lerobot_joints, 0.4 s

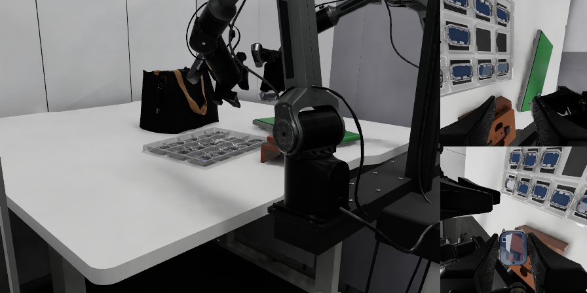R joints 24 114 -83 50 59 -22, 341 4 159, -8 71 -70, 31 -66 -69, 36. L joints -13 103 -66 -60 46 16, 368 77 156, 21 -71 -67, 9 -67 73, 46. Camera -343 810 302, 70 -66 -27, -68 -73 0
{"right_j1.pos": 24.4, "right_j2.pos": 113.7, "right_j3.pos": -83.5, "right_j4.pos": 50.2, "right_j5.pos": 58.7, "right_j6.pos": -21.8, "right_grip.pos": 36, "left_j1.pos": -12.8, "left_j2.pos": 102.9, "left_j3.pos": -65.6, "left_j4.pos": -60.2, "left_j5.pos": 45.9, "left_j6.pos": 16.5, "left_grip.pos": 46}

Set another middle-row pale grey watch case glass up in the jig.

{"right_j1.pos": 34.7, "right_j2.pos": 107.6, "right_j3.pos": -80.2, "right_j4.pos": 32.3, "right_j5.pos": 57.8, "right_j6.pos": -45.0, "right_grip.pos": 31, "left_j1.pos": -13.5, "left_j2.pos": 101.9, "left_j3.pos": -65.2, "left_j4.pos": -57.4, "left_j5.pos": 44.2, "left_j6.pos": 19.1, "left_grip.pos": 46}
